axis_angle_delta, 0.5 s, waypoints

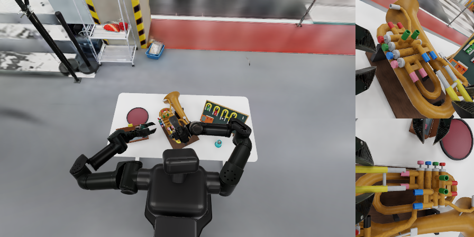R 378 42 189, 40 23 -89, 53 -85 2, 46. L 446 202 145, 56 -56 -61, -81 -24 -53, 26. Camera -147 -10 1415, 47 3 -88, 5 -100 -1

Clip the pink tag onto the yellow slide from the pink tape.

right position: 0.5 -0.1 2.8; rotation: -0.14 -0.77 0.62 18.1; gripper: 3.2
left position: -0.6 1.9 0.3; rotation: -0.06 0.50 0.86 18.4; gripper: 2.5
